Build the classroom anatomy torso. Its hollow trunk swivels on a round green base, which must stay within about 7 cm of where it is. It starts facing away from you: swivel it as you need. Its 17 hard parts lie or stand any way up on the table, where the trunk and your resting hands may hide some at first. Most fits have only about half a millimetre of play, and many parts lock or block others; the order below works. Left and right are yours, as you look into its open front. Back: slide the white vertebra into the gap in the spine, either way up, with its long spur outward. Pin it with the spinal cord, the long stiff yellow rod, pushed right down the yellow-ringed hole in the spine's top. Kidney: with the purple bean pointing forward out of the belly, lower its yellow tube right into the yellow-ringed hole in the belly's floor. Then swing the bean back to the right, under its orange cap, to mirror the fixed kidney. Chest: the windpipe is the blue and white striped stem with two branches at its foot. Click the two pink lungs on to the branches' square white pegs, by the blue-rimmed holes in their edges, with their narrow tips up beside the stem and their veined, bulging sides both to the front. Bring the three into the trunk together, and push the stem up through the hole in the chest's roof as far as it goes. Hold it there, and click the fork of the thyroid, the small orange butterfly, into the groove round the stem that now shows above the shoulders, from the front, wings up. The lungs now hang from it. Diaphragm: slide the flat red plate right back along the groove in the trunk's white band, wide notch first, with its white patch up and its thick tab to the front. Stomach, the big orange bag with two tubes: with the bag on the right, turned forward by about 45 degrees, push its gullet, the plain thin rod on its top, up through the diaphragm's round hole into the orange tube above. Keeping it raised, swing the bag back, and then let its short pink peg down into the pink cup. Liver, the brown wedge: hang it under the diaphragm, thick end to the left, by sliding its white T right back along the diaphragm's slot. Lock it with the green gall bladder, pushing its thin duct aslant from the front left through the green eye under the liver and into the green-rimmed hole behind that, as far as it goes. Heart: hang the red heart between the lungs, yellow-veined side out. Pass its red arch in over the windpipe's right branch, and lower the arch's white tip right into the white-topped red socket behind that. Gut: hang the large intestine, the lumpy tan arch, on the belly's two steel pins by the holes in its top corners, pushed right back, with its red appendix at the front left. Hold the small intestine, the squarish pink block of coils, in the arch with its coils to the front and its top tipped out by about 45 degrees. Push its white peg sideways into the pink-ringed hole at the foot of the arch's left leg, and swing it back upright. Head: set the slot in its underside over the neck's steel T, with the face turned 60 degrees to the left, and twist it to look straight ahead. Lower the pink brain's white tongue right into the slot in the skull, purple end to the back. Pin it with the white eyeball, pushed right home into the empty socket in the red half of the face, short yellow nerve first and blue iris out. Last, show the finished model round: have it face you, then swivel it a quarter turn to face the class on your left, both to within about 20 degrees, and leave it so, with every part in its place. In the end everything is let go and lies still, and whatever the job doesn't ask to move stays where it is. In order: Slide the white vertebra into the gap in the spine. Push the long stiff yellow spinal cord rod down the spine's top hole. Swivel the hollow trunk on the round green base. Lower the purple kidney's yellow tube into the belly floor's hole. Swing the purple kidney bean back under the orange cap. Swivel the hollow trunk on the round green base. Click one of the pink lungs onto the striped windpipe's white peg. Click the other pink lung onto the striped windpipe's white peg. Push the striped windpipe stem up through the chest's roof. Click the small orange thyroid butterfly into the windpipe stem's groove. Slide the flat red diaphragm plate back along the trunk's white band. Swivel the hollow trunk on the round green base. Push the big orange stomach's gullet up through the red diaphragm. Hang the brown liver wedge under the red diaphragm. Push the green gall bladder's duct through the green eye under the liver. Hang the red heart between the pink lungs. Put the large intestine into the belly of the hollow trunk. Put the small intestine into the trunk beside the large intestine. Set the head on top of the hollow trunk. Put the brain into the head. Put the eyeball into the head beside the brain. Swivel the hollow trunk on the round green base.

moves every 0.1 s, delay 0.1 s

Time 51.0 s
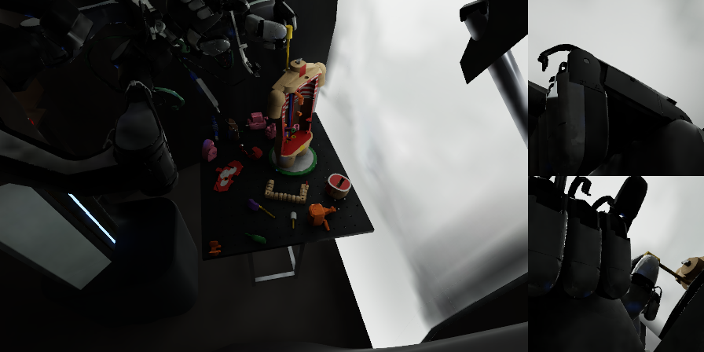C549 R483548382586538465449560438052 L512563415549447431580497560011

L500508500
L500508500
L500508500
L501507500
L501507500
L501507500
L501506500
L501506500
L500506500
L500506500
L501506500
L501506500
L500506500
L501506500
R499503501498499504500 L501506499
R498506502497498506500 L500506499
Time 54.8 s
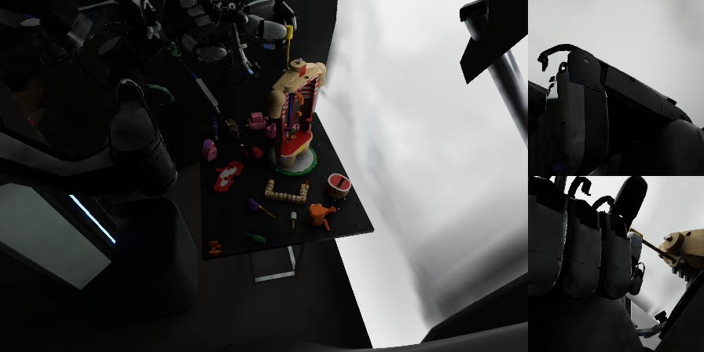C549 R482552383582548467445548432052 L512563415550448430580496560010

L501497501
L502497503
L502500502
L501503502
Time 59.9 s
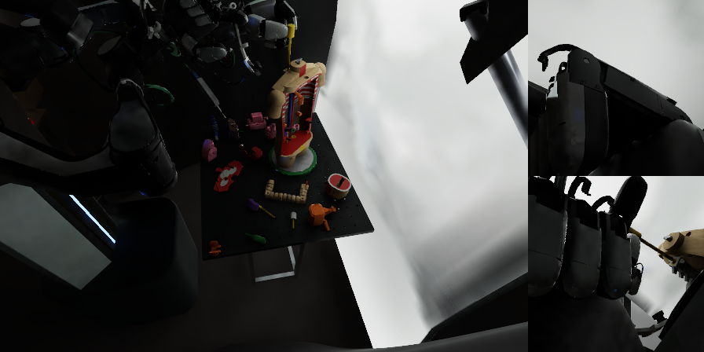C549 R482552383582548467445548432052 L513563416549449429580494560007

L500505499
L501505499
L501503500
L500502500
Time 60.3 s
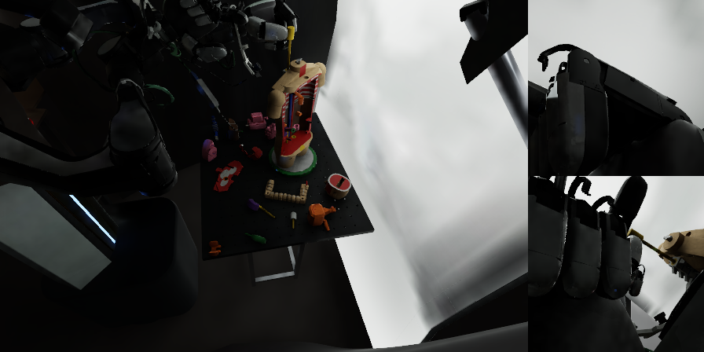C549 R482552383582548467445548432052 L513564416549449429580494560007

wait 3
L501506499
L501510499
L500516499
L500519500
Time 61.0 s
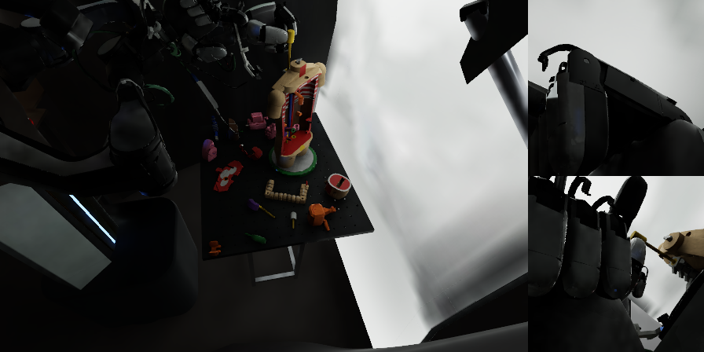C549 R482552383582548467445548432052 L513567416549449430580494560007

L500521500
L501520499
L501513499
L501509500
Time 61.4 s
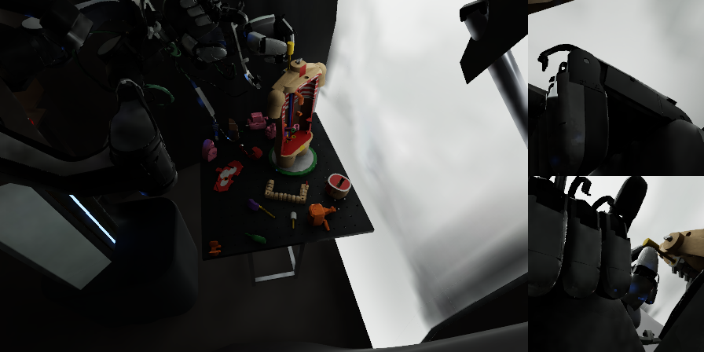C549 R482552383582548467445548432052 L512573416548447430580494560002

L501510499
L502512498
L502513498501501503500
L502514498502501503500
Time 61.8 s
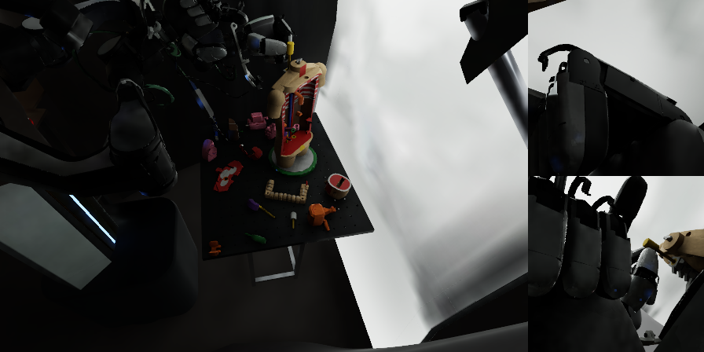C549 R482552383582548467445548432052 L512573416548446430580493560000

L501515498502501503500
L501516498501500503500
L501516498501500503500
L501510497
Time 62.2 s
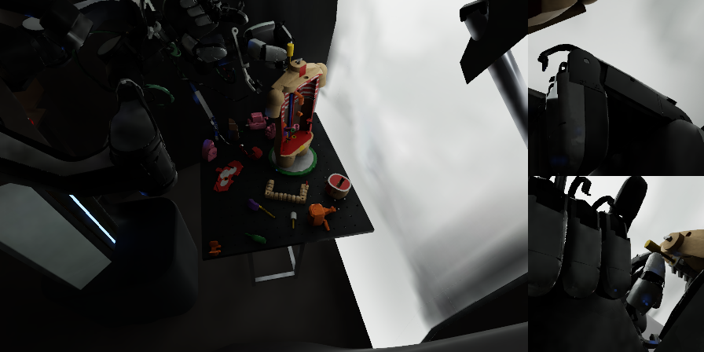C549 R482552383582548467445548432052 L513577416549449430580494560000

L501509498
L500508499
L500508499
L500505500
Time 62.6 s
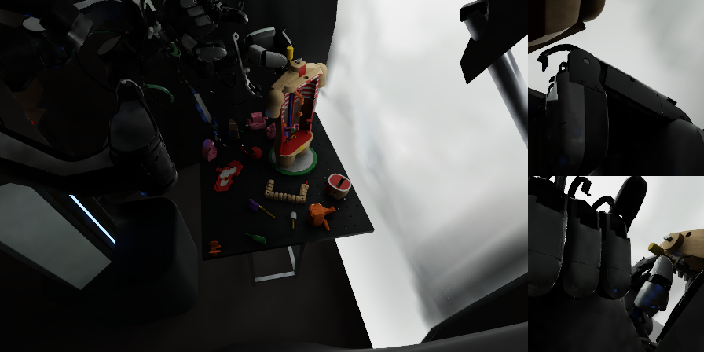C549 R482552383582548467445548432052 L513581416549449429580495560000

L501502500
L501500500
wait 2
L500500500500500500514
L500500500500500500510
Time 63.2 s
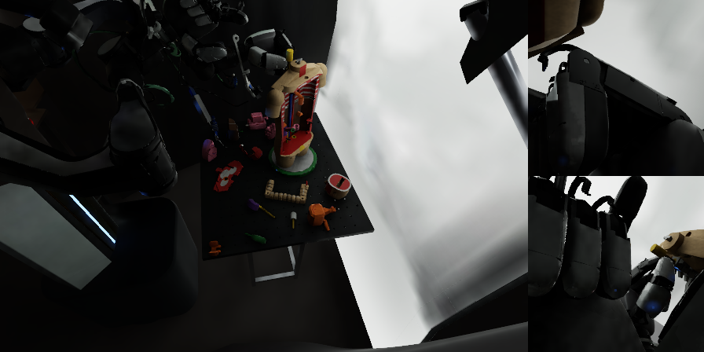C549 R482552383582548467445548432052 L513582416550449429580495560000

L500500500500500500507
L500500499500500500505
hold
hold
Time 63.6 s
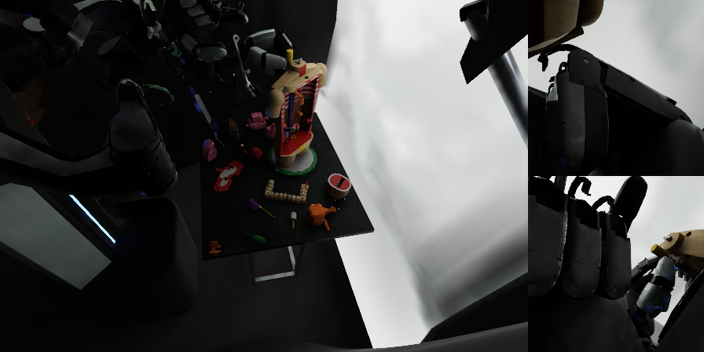C549 R482552383582548467445548432052 L513582416550449429580495560004

L496499503
L494498506
L493497508
L495498507
L495499506
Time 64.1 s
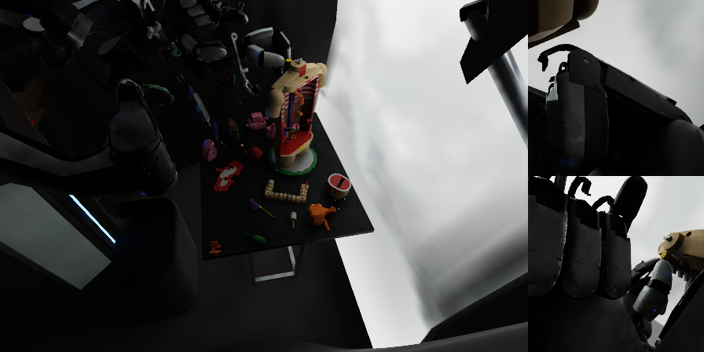C549 R482552383582548467445548432052 L511581418550449430580494560004

L495499505
L494499506
L494498507
L496499505
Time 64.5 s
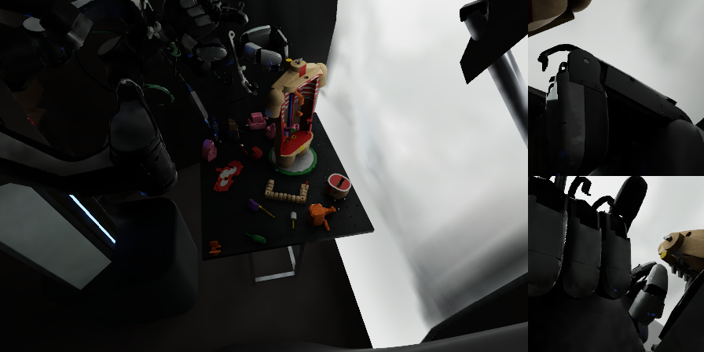C549 R482552383582548467445548432052 L510580419549449430580494560004

L498500503
hold
hold
hold
R504512493499500505460 L497502511501499501500
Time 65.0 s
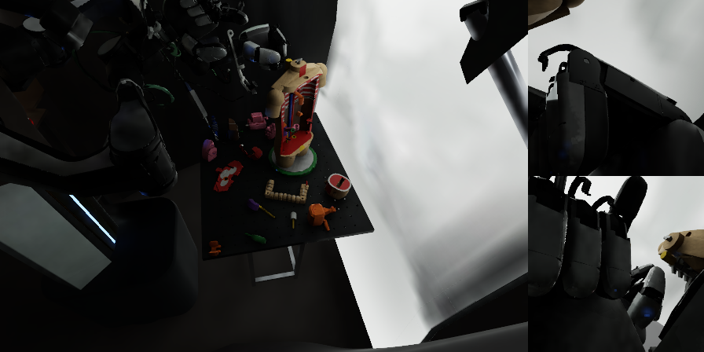C549 R482552383582548467445548432052 L509580420550449430580494560004

R508525486497501509460 L495503521502496501500
R511532480496501511460 L495503530503494501500
R508523485497501508476 L496502522502496501500
R507522484498502508491 L495502521503496501500
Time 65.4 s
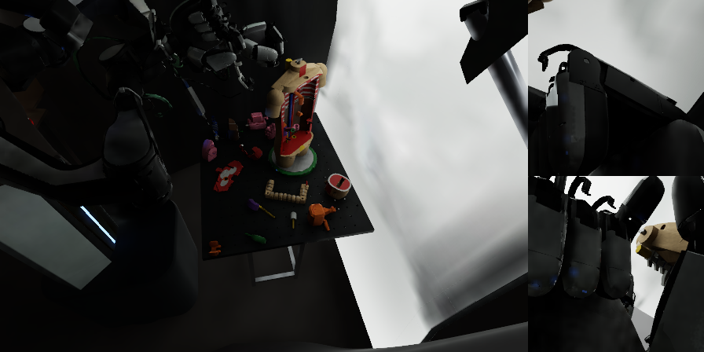C549 R484560379576555465440540431006 L508581427553452430577494563004

R507526482498502510500 L494502524503495501500
R507531479497502512500 L493503527503495501500
R506521483498502508500 L495501521502496500500
R505520482499503508500 L498500510
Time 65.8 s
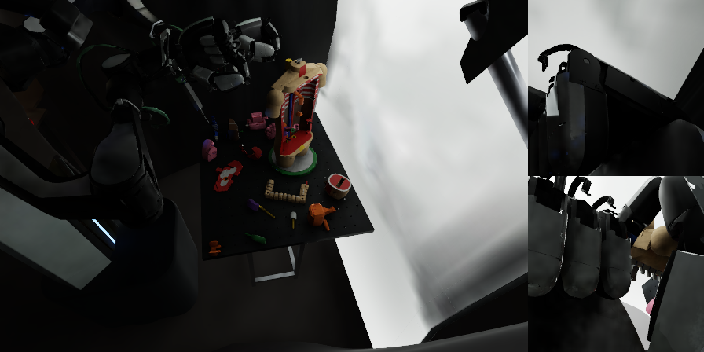C549 R487570373568563462434530431000 L506582435557455432574493567004

R504525481499503511500 L499500502
R504529479498504513500
R504530475498505513500
R503530475499505513500
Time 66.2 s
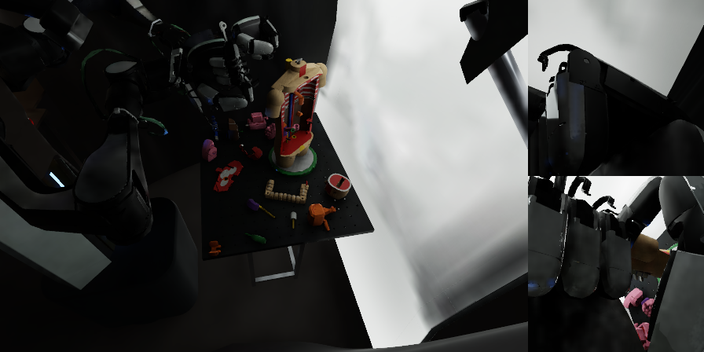C549 R488579366556572459428518433000 L505582437558455432573492568004

R502527477499505512500
R500527477500505513500
R498529476501506514500
R498524478500505512500
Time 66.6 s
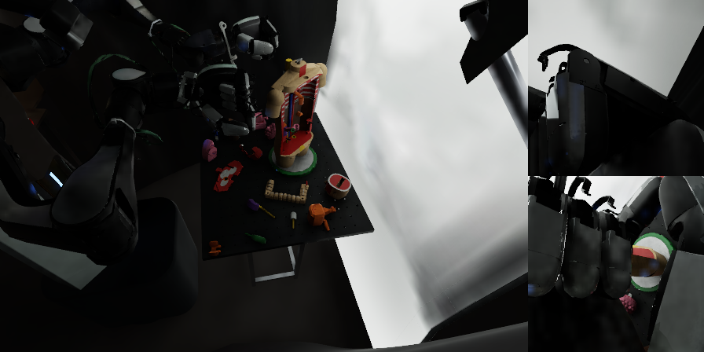C549 R488590358540581456422505438000 L505582437558455432573492568004

R497524478500506512500
R495527477501507514500
R496522481501506511500
R495522481502506511500
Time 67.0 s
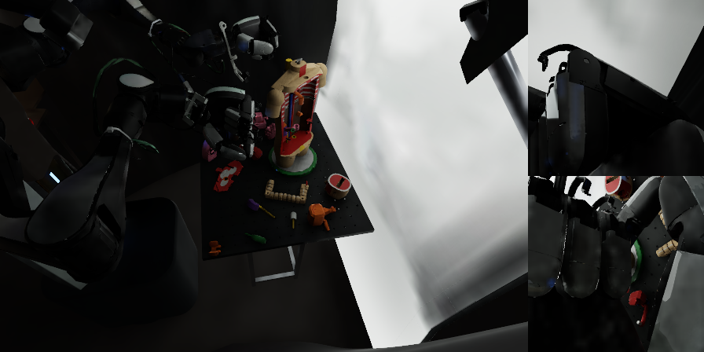C549 R486600350521587455418491444000 L505582437558455432573492568004

R492525479503507514500
R493520482502506511500
R492519482502507511500
R489524481504508514500
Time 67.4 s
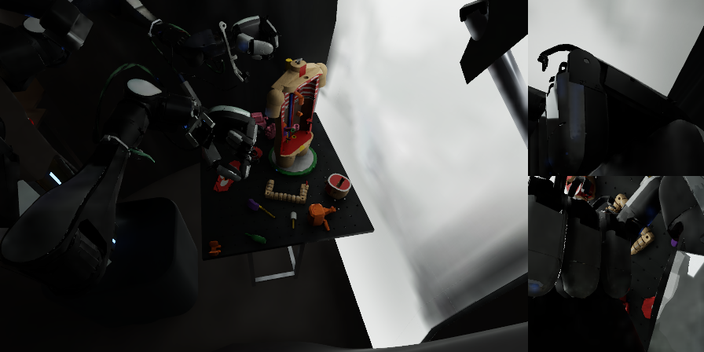C549 R483608344504590457416479450000 L505582437558455432573492568004

R485527480505510517500
R484525480505510516500
R483522483506510516500
R482521485506510516500
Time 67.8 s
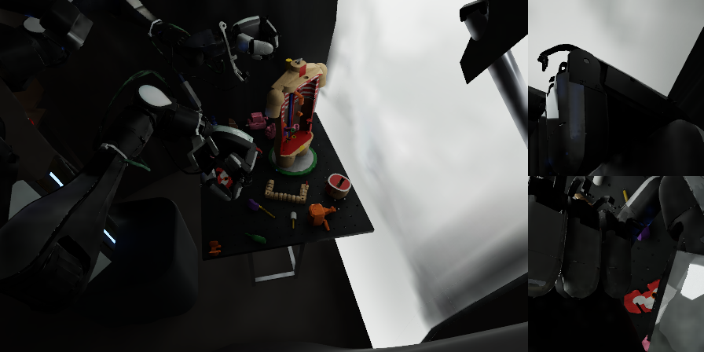C549 R477618338479591464417464457000 L505582437558455432573492568004

R482519488507511516500
R482517491508511515500
R482515493508511515500
R482513495508510514500
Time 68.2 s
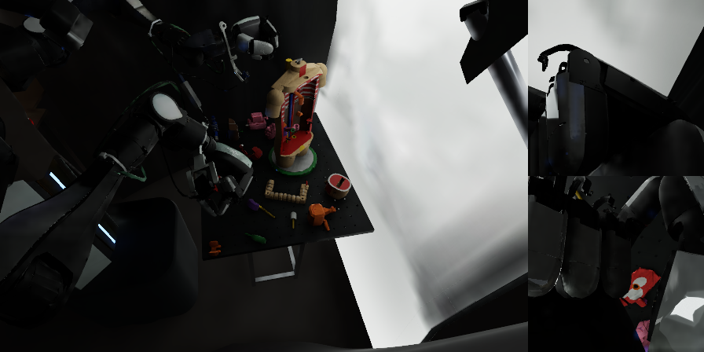C549 R469626334455586477422450464000 L505582437558455432573492568004

R482511498509511514500
R483510499509511514500
R484507502510511514500
R485506503510511513500
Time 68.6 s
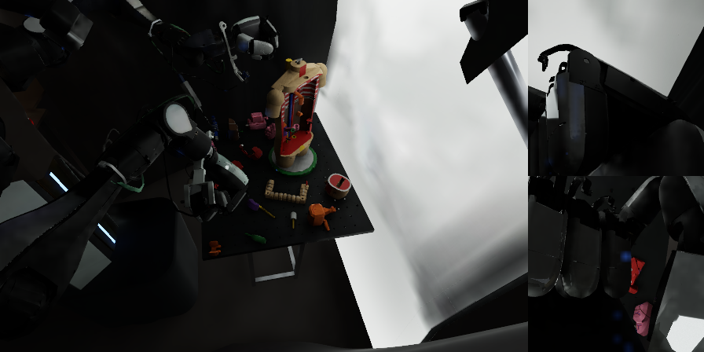C549 R461630334437577495428439467000 L505582437558455432573492568004

R486504506510511513500
R487502507510512513500
R488500509510512512500
R490499510511511512500
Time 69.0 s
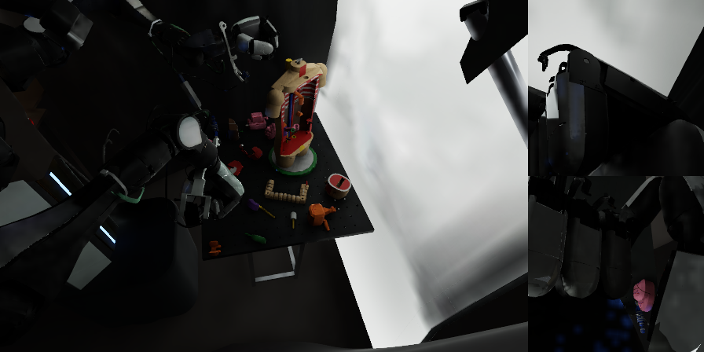C549 R455631337424564515435431468000 L505582437558455432573492568004

R492497511511511512500
R494495512511512512500
R496493513511512511500
R498492515511512511500
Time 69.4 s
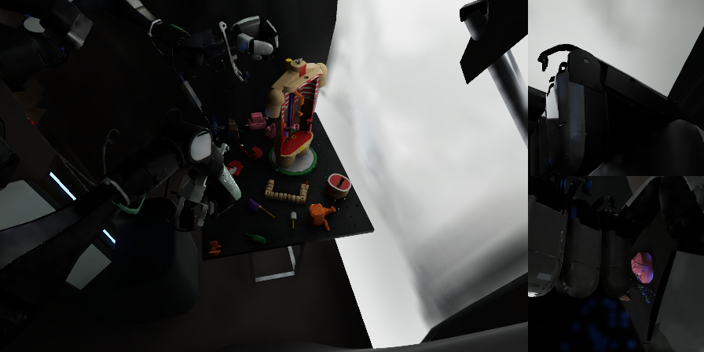C549 R451629343419546536442426465000 L505582437558455432573492568004

R501490515512512511500
R502489516512513510500
R505488516512513510500
R507487516512512510500
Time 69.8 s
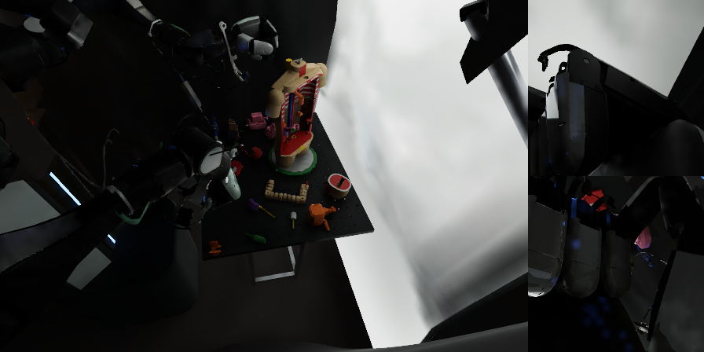C549 R450625350421527555448424461000 L505582437558455432573492568004

R511486516511513510500
R513485516511513509500
R516484516512513509500
R518483517512513509500
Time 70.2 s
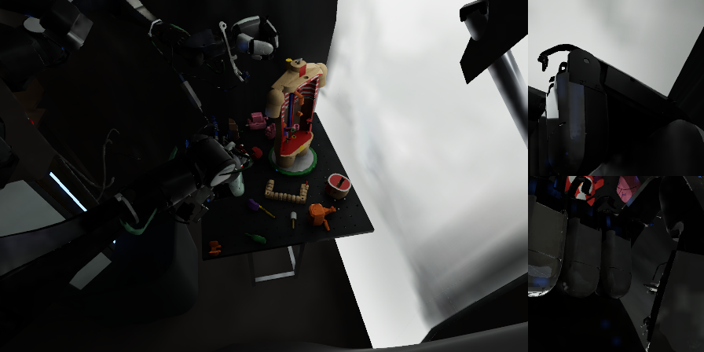C549 R454619357430506571451424457000 L505582437558455432573492568004

R522483516512513508500
R523483516512513508500
R526483515511514508500
R528483514511514508500
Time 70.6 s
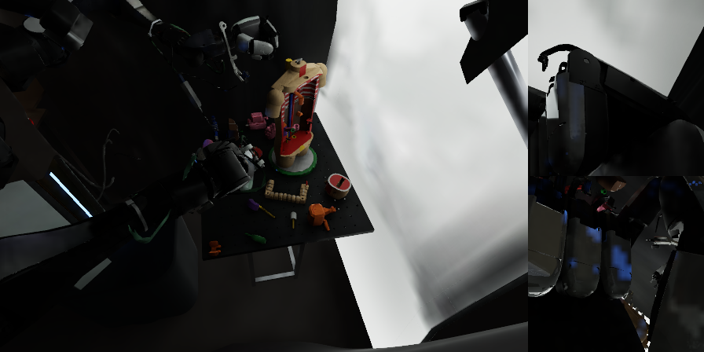C549 R462611363444485582451427453000 L505582437558455432573492568004

R531483514511513507500
R533485513511513507500
R523491508507509505500
R523493507506509505500
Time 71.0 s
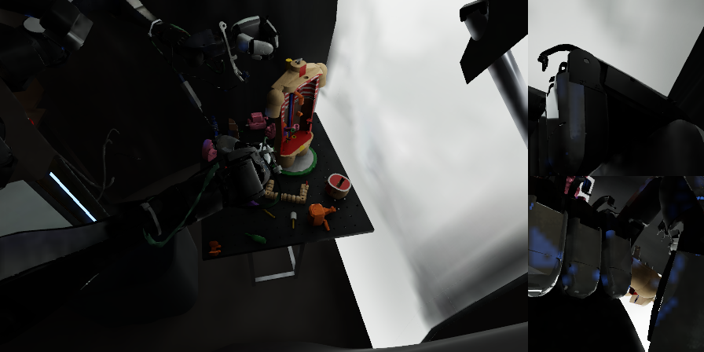C549 R473604368461467586449429450000 L505582437558455432573492568004

R528491509507511506500
R525493508506509504500
R527495508506509504500
R531495509507511505500
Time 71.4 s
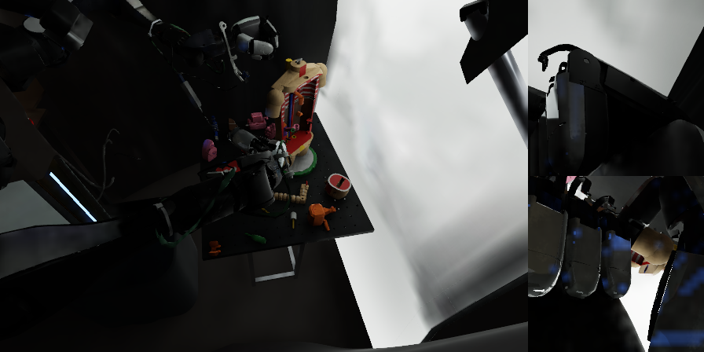C549 R483601371475457587448431451000 L505582437558455432573492568004

R529496508505510504500
R529499507505510504500
R533500509506511505500
R532501509505511505500
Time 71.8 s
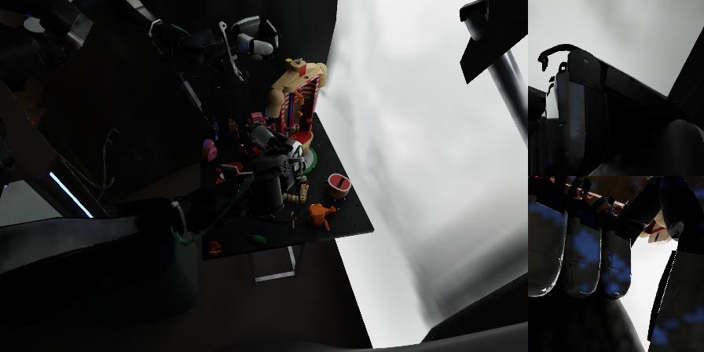C549 R494598373490448585445432452000 L505582437558455432573492568004

R532505509504510504500
R533508510504511505500
R534510511503511505500
R518503514501506503500
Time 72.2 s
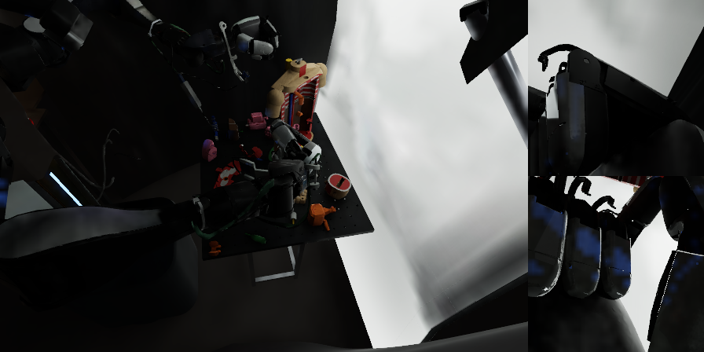C549 R507599376507443582442431457000 L505582437558455432573492568004

R503496518
R495492519
R494490520
R491494515500500499500
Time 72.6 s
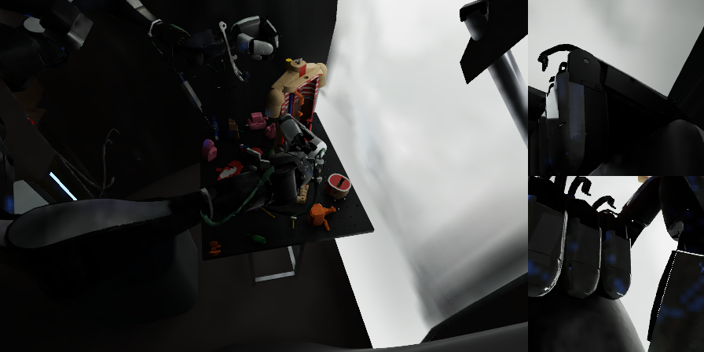C549 R510598381512443581442430459000 L505582437558455432573492568004

R487499511500501499500
R481502511500502499500
R480501512499504499500
R478502516499503499500
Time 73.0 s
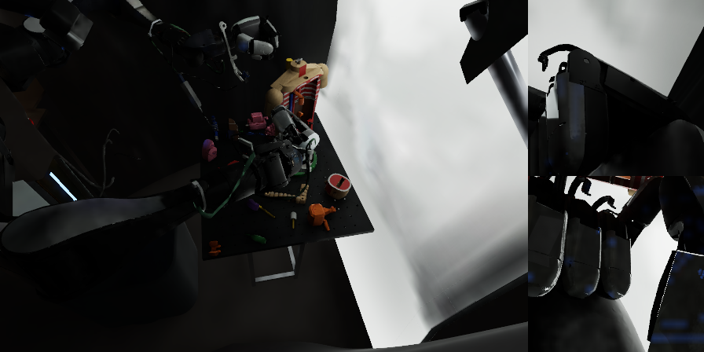C549 R507597386516442580439430461000 L505582437558455432573492568004

R475502520499501498500
R476502524499501499500
R478502525498501498500
R481502526498501497500
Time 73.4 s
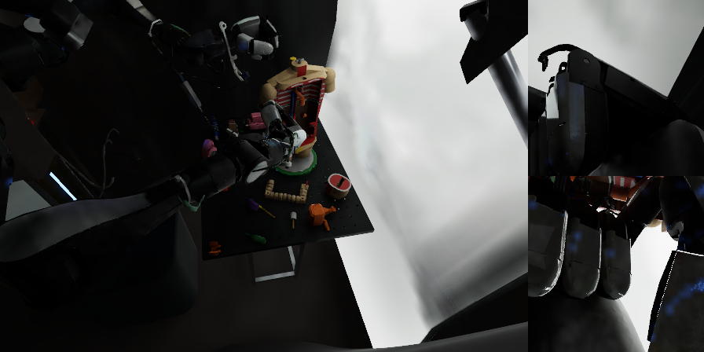C549 R502597392524442578438429466000 L505582437558455432573492568004

R482503528498500497500
R484503529498500497500
R487502530498501498500
R490502530498501498500
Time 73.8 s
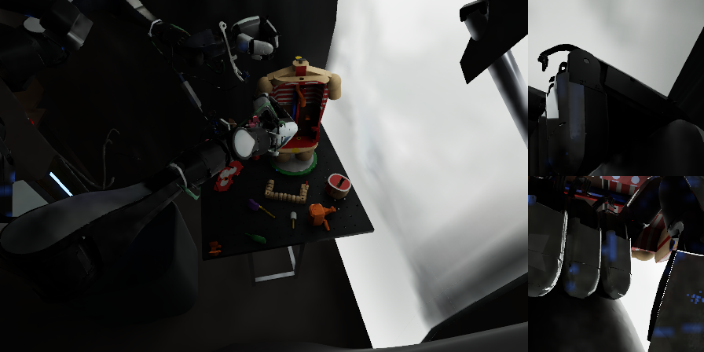C549 R499597400528442577435430471000 L505582437558455432573492568004

R492501530499501499500
R493501521
R495501519499500499500
R498500519500501499500
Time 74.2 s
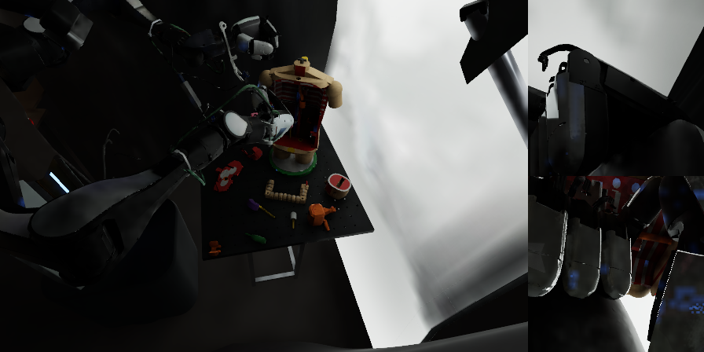C549 R498597408531443576433430474000 L505582437558455432573492568004

R498500520500501499500
R497500514
R498500512
R499500512500500500500
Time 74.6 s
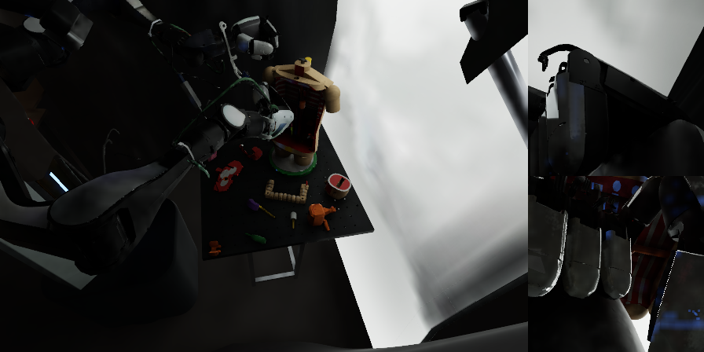C549 R500597412533443575432430476000 L505582437558455432573492568004

R499499512
R499500512500500500500
R499499512
R499499512501500500500
